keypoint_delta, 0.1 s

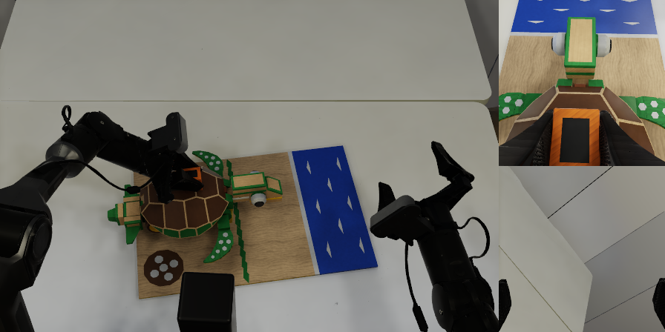R 244 759 527, -15 6 99, 60 -79 13, 98. L -100 919 624, 70 71 10, 14 0 -99, 28. Camera 1082, 0 82 58, 100 0 0

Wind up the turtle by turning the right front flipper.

R501495497498503500506498500 L500502500496500526504500470
